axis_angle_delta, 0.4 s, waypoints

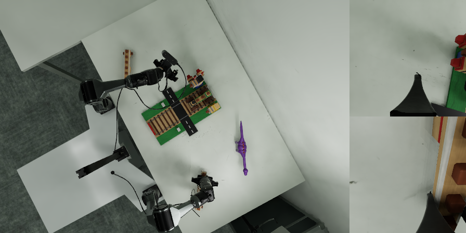R 303 -345 41, 9 10 -99, -78 62 -1, 31. L 426 264 199, 54 16 -83, 33 -94 4, 55. Camera 294 -5 1331, 2 4 -100, 88 -47 0

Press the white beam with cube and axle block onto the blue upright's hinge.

right gripper: 0.0
left position: -5.6 5.0 -1.5; rotation: -0.33 0.55 0.77 12.5; gripper: 5.6
